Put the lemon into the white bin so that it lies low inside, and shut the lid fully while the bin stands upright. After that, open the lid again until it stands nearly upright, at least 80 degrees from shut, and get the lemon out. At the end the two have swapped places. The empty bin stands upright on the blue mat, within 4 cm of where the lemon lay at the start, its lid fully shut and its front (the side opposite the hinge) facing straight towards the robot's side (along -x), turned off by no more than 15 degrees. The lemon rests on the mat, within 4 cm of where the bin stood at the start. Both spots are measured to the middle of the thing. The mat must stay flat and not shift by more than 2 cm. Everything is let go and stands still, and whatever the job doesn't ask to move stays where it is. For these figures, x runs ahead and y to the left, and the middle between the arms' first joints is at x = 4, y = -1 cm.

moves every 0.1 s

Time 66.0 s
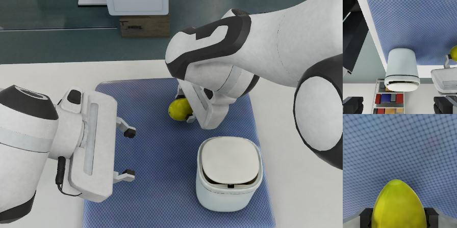C556 R504692382459590486536502407053e553573300 L479653330582557502497500600076e441538246

R489515507497501499500
R497516507498501499500
R500514507
R500508508
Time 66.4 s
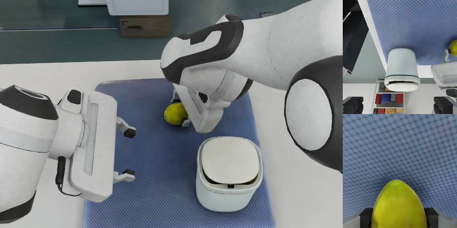C556 R502696381459590485535501407053e552575302 L479653330582557502497500600076e441538246

R500504508
R500501508
R500500507
R500500506
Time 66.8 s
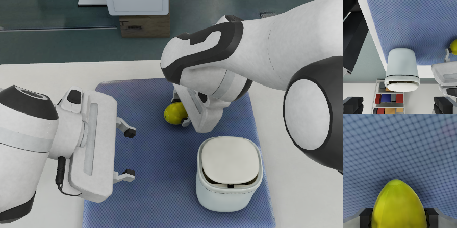C556 R502696382459590485535501406053e552576302 L479653330582557502497500600076e441538246

R500501505
R500501503
hold
hold
